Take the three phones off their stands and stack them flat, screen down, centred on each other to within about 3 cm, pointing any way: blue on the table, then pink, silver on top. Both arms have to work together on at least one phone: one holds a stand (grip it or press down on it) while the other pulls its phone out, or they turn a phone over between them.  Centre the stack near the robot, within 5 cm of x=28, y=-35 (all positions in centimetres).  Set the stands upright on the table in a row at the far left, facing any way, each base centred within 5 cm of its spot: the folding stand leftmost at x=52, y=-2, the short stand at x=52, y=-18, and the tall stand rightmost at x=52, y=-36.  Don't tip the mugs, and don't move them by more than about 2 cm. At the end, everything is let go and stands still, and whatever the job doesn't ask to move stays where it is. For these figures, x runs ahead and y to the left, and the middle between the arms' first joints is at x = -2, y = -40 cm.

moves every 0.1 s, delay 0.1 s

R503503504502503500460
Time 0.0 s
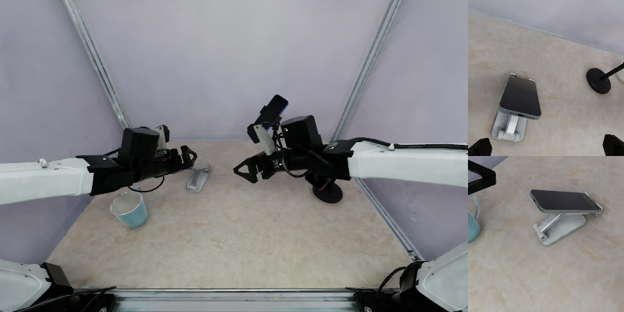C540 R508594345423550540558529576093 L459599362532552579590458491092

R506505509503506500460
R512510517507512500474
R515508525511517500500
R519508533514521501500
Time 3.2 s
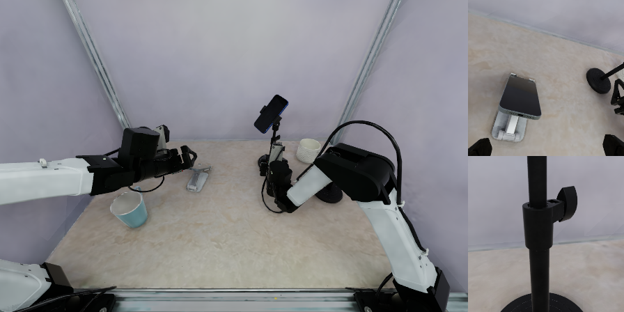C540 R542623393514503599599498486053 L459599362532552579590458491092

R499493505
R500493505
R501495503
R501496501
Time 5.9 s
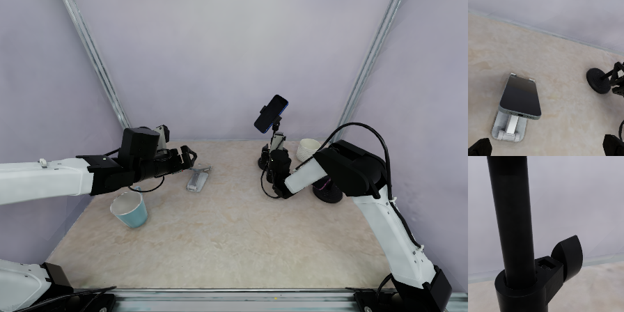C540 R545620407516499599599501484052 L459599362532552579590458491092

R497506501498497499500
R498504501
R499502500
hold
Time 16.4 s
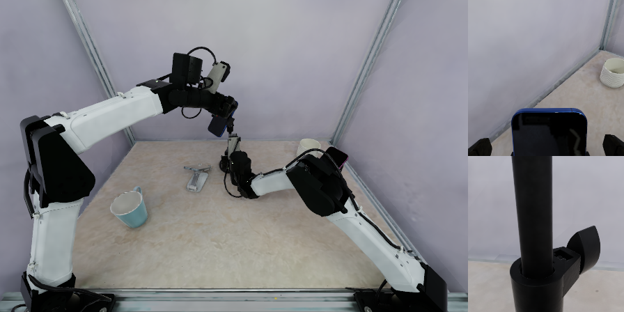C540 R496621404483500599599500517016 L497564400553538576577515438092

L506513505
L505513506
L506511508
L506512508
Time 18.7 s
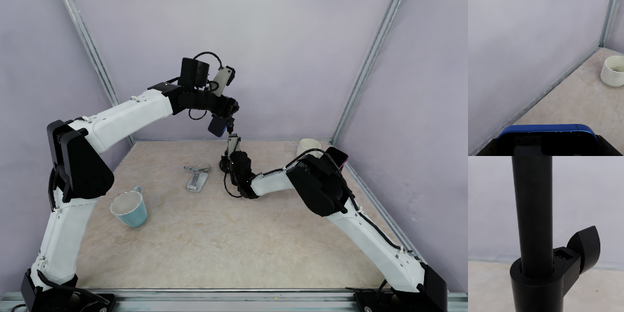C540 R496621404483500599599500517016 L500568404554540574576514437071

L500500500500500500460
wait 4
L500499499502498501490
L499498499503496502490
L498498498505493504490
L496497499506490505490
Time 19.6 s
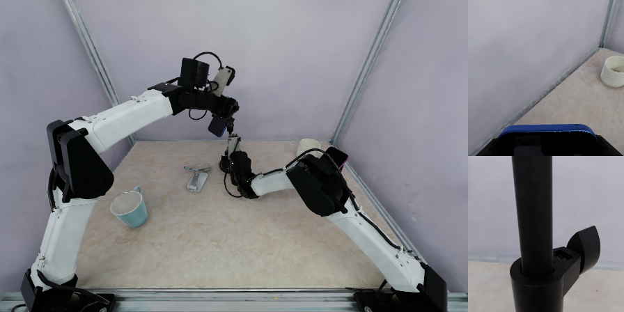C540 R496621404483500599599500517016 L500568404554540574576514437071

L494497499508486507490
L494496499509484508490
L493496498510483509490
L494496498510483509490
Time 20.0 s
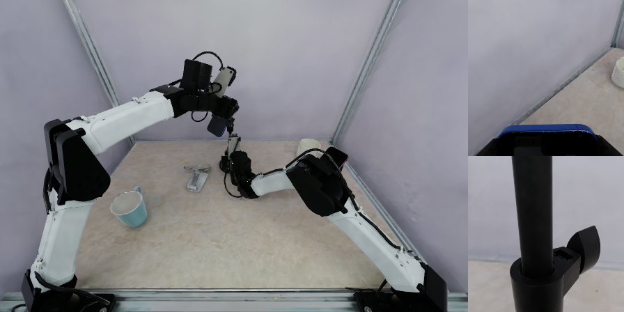C540 R496621404483500599599500517016 L499567403546538580581521445071

L494496497510484509490
L494495497509484508490
L494495496509485507490
L494495496509485507490
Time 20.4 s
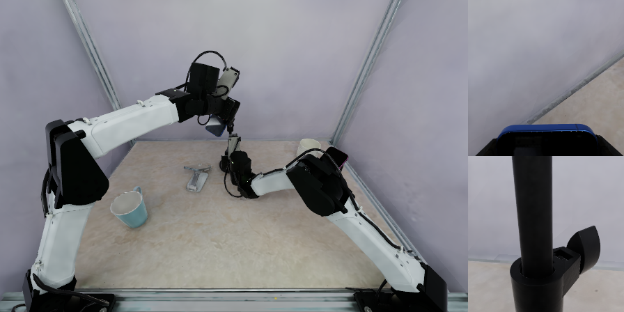C540 R496621404483500599599500517016 L499567403532534588585531457071

L495495497507488505490
L496496497505491503490
L496497498503494502490
L497496499502496501490
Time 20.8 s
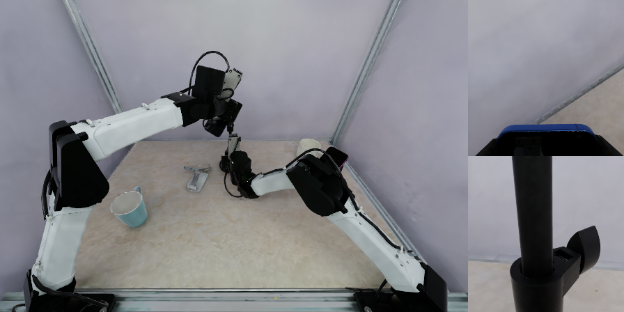C540 R496621404483500599599500517016 L498566402523531592586537466071

L497496499502497501490
L497496499502497501490
L498496499502497500490
L499496499
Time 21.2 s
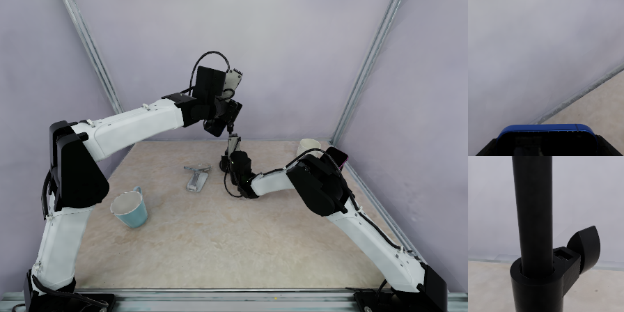C540 R496621404483500599599500517016 L498566402521530593586539468071

L499496499
L500496499
L500496500
L499489497501499500490
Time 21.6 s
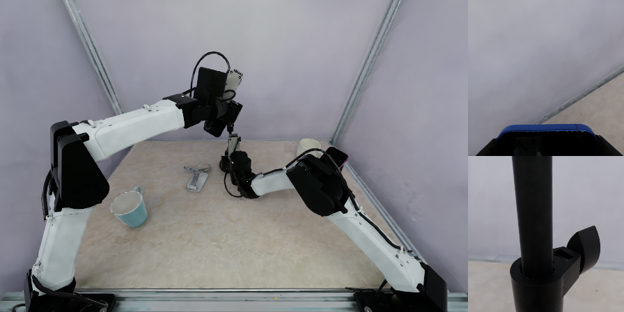C540 R496621404483500599599500517016 L497566402519530594587540470071

L497482494502497501490
L496467490504498498490
L496452487507500495490
L496437484509502492490
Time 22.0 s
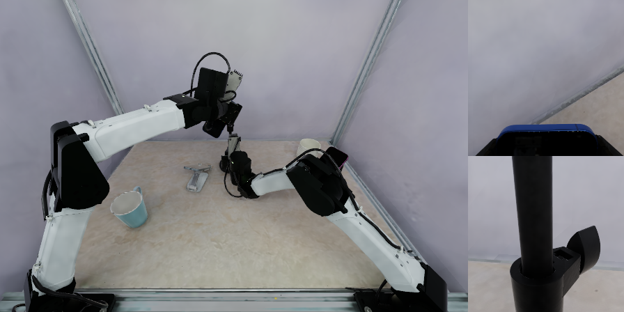C540 R496621404483500599599500517016 L497567401516530594587541472071

L494434485509502491490
L493430476509507488490
L494431468509513486490
L496438459508520484490
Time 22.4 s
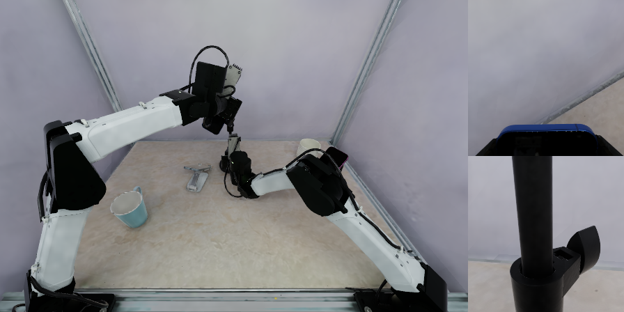C540 R496621404483500599599500517016 L496561399518527595587540472071

L499446457507525482490
L503452458507529481490
L506458459506530481490
R500500500500500500537 L504461461506531481490
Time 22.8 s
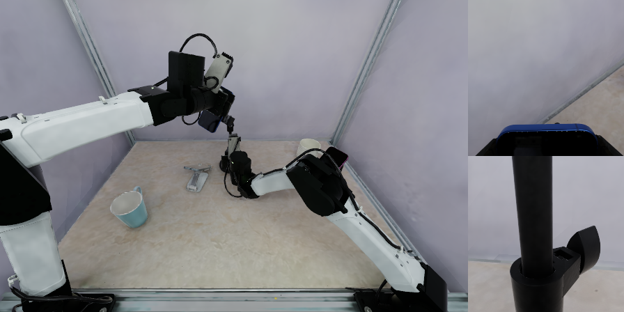C540 R496621404483500599599500517016 L495552387539523589584532456071

R500500500500500500537 L504460460506531480490
R500500500500500500532 L504459457506531480490
R502494501502500504500 L505457453506532480490
R503491503503501506500 L505457451506532480490
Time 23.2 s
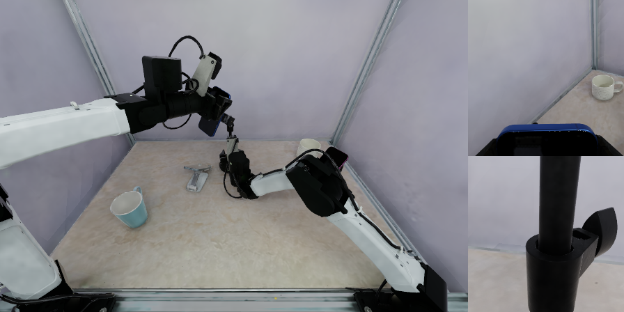C540 R495624404483504598598495518051 L494551377561517578574522437071

R504491503503501506500 L503457450506533480490
R505491494503501506500 L502460450505533481490
R506493486503500505500 L501462450505533481490
R508494473502500504500 L500464449505533482490
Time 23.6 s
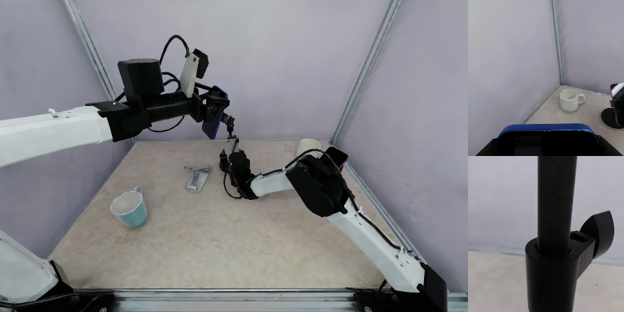C540 R496625402483504598598495518051 L494546365582505557557512418071

R506484464502500505500 L499466448504533482490
R504463461505496509500 L498467447504532483490
R502446462508493512500 L497467446504532483490
R505436467509487515540 L495467446504532484490
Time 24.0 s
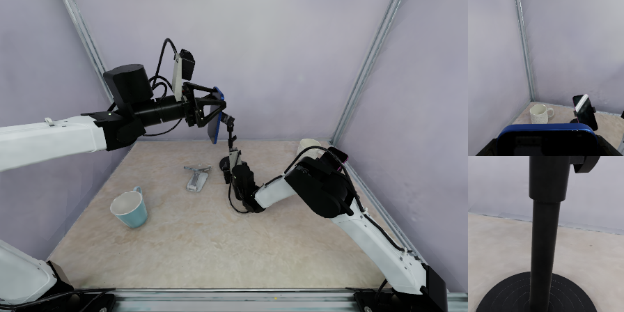C540 R498630390479508597597492522051 L495543354593493535535505407071

R506434471509482515540 L494468447504531484490
R502446480508485513526 L493472459504524488490
R501446480508483513500 L492475463504521489490
R502447479508481512500 L492479466503520490490
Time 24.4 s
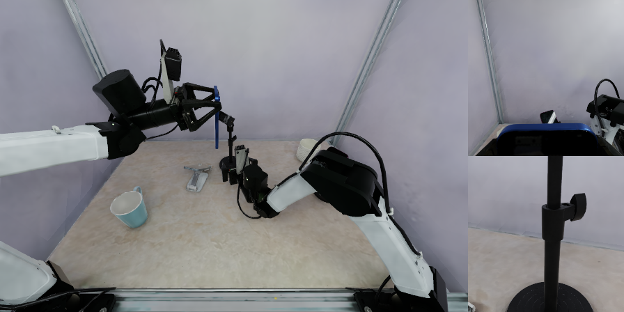C540 R500617381465500594594499535091 L495538343597480512513504401071

R505456480506482510500 L493485472501517492490
R506449479507481511500 L494490478500515494490
R505443476507480512500 L496494484499512496490
R505449475506481510500 L498499489498510497490
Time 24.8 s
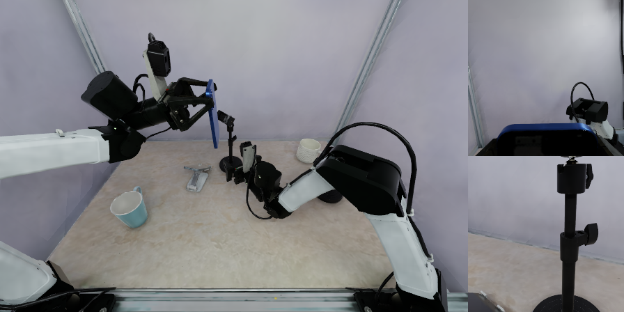C540 R502611375451497587587501549091 L493533335596472500502507400071

R506447472507480510500 L500504495497507500490
R505446471507479510500 L501506499496505501490
R507452471506480508500 L501506502496503502490
R506451470506480508500 L502507503496503502490
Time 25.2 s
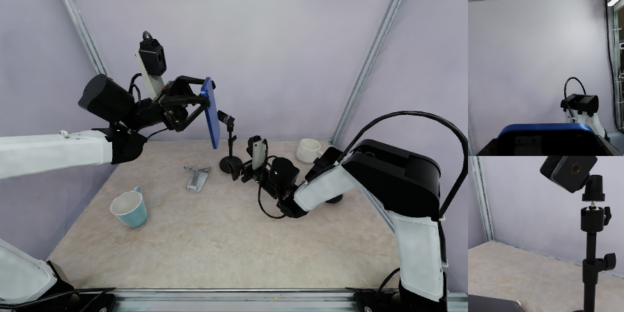C540 R504600367437491577577504564091 L492531332595469494496508400071

R506450468506479508500 L502507505495502503490
R505453468506480507500 L503508505495502503490
R505454467505479507500 L502507506495501503490
R504455466505479506500 L502505505496501502490
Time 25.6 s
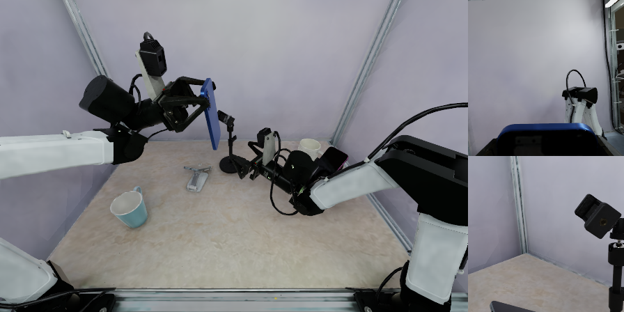C540 R506587358425484564564504577091 L492532332595469492494507400071

R504459467504479505500 L501503504
R502461467503479504500 L500502503
R500464467502479503500 L500501502
R499470469501480502500 L500500501500500501490
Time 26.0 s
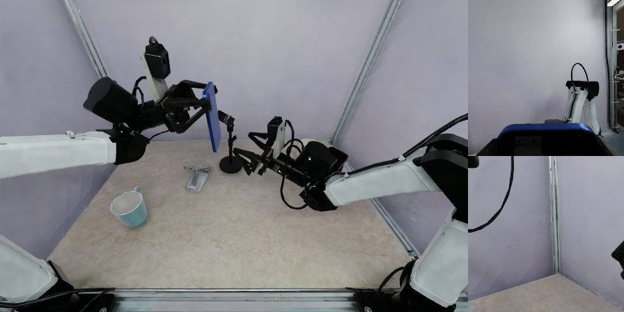C540 R507574349415475547548502588091 L493534333595470493493504400071

R496470469500479502500 L501502501
R495470471500479502500 L501503501499500501490
R494469474500481502500 L501502501
R493467479501484503500 L501503501499500501490
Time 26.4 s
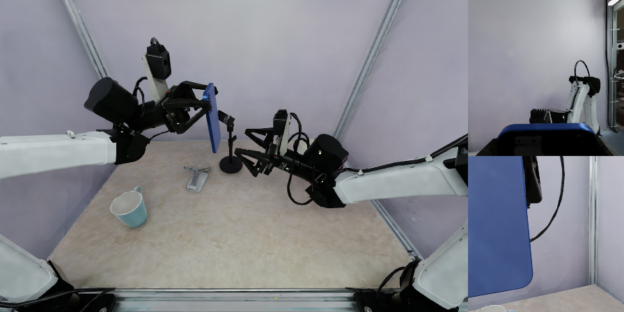C540 R506566338408473527527501596091 L493534334596471493493502400071

R492466483501487503500 L501503501
R492470487501489503500 L501504501
R493475490500491503500 L501504501
R494478491500493502500 L501504501499500501490
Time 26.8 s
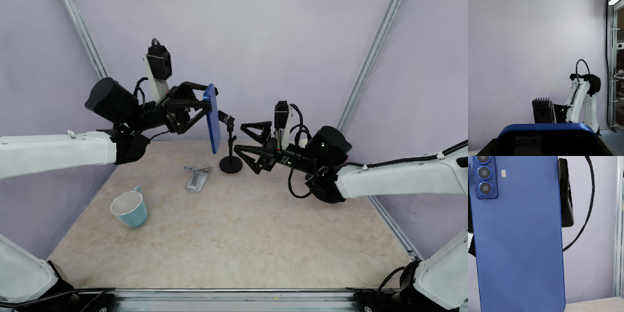C540 R505560335406470517518500598091 L493535334596472493493502400071

R493482494499494502500 L501504501
R491483496499496501500 L501504500
R490484497499497502500 L501505500499500502490
R489486499499497501500 L501505501
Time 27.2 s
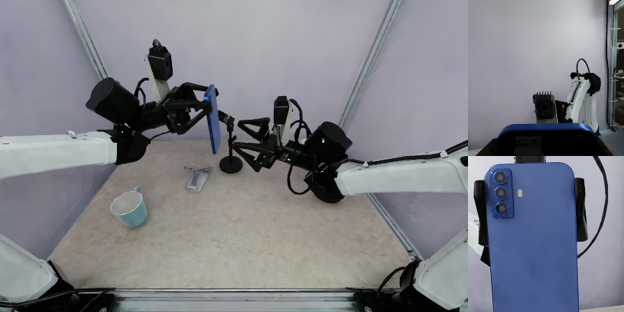C540 R503557333406469513514499599091 L493535334596472493493501400071

R489488500 L501505501
R491491502 L501504500
R492496503 L501503500
R493499503497499499500 L500502500
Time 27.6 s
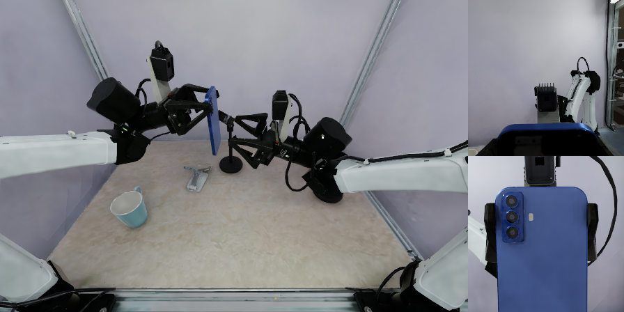C540 R502554332406467511512498599091 L493536334596473493492500400071

R494499504497499499500 L500502500
R494499504497499499500 L500502500
R494498504 L500502500
R495499503 L500502500
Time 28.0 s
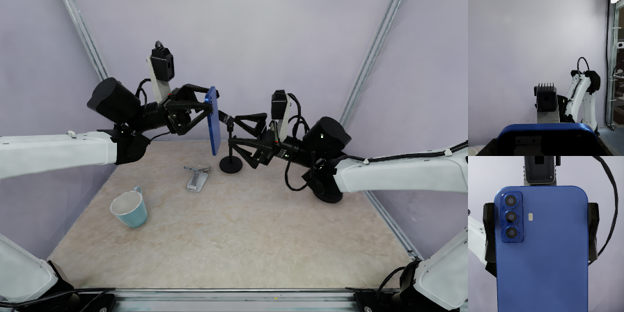C540 R501554332406468511512499599091 L493536334596474493492499400071

R496501502
R498503501
R499502501
hold
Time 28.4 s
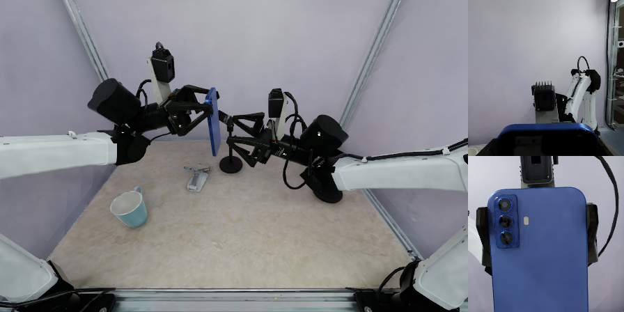C540 R500554333406469511511501599091 L493537334596474493492500400071

hold
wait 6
R495496501
R489493501501500499500
R484491502
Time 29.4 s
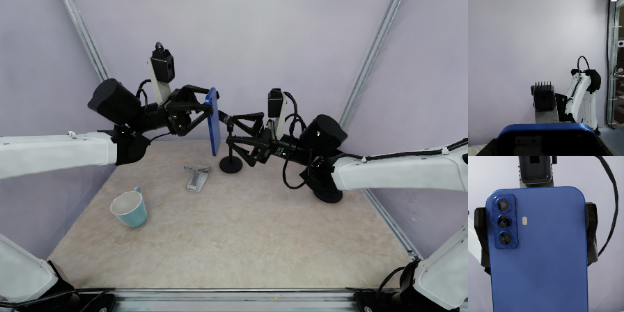C540 R500553333406468510511501599091 L493537334596474493493500400071

R482494503500501497500
R484498504500502496500
R487502506500503495500
R489503507500503495500
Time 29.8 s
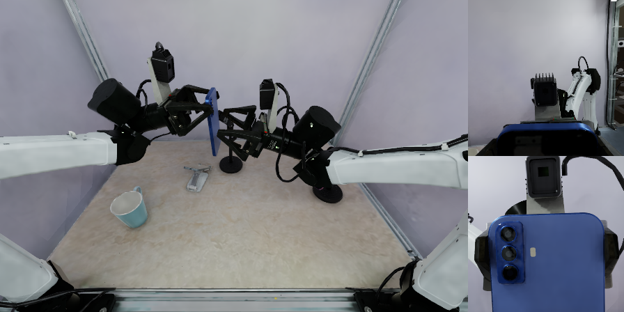C540 R495549332405469508508500600091 L493537334596474493493500400071

R490503507500503496500
R490503507500503496500
R490503506500503497500
R491503506500503497500
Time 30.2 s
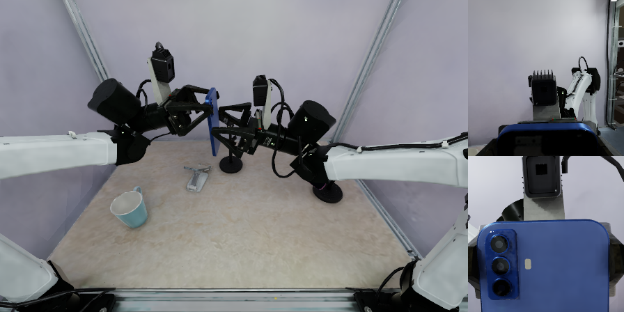C540 R492548333405471508508499600091 L493537334596474493493500400071

R494503505500503498500
R497504505500503498500
R499504504500503498500
R499503504500503499500
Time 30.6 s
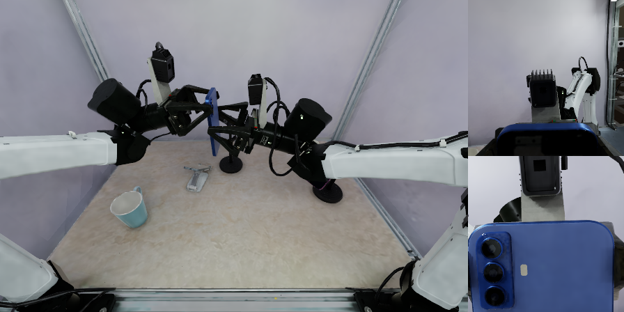C540 R490549333404473508508500600091 L493537334596474493493500400071

R499502504501503499500
R500501503
hold
hold
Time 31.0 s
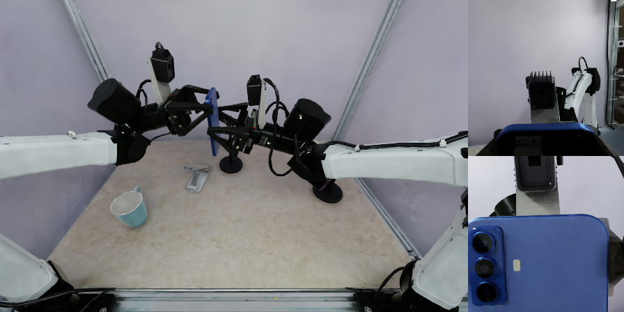C540 R490549334404473510510500599091 L493537334596474493493500400071

hold
hold
hold
R500499499500500500460
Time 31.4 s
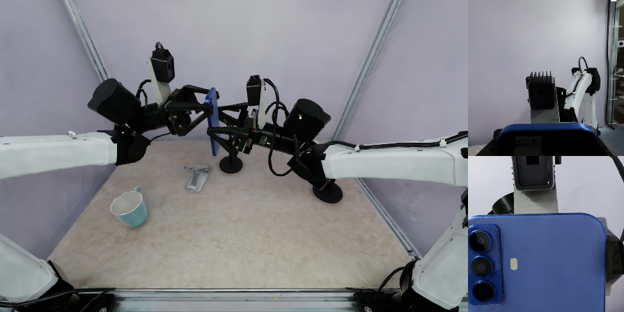C540 R490549335404473510511499599091 L493537334596474493493500400071

R500499499500500500460
R500499500500500500460
R501500501499500500460
R501500501500500500460
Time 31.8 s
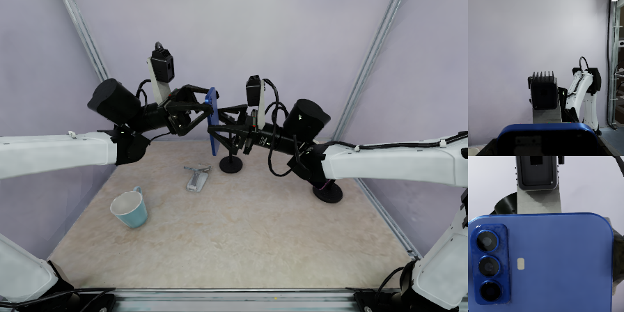C540 R490549334404473510511499599071 L493537335596474493493500400071

R501499501500500500460
hold
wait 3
R504488499502501503490 L502507501497501502521
R506478497505501506490 L504514502495502504521
